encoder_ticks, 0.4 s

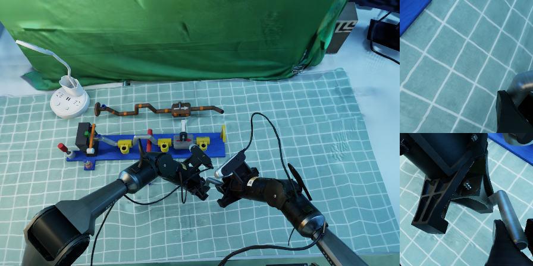R joints 25 74 -43 33 36 -38, 253 -112 132, 30 49 -82, 65 -73 -20, 24. L joints -44 109 -76 -37 45 34, 265 -60 75, -5 -54 -84, -78 -50 37, 14. Camera 48 -27 902, 43 -3 -90, -3 -100 2
2338,2892,1556,2426,2459,1614,24,1552,3284,1180,1627,2558,2434,14

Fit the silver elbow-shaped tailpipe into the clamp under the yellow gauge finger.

2338,2894,1558,2430,2455,1613,20,1552,3284,1180,1627,2558,2434,0
